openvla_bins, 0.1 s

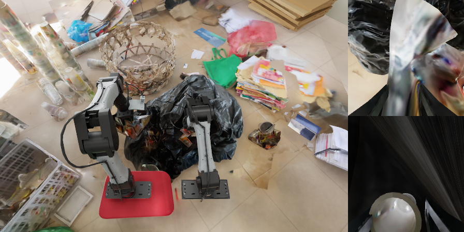R 122 50 1194, 15 -1 99, 82 56 -12, 49. L -213 0 869, 17 49 86, 10 86 -51, 36. Camera 1089, 0 -51 -86

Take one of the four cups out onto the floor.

128 128 128 128 128 128 109 128 128 128 128 128 128 75
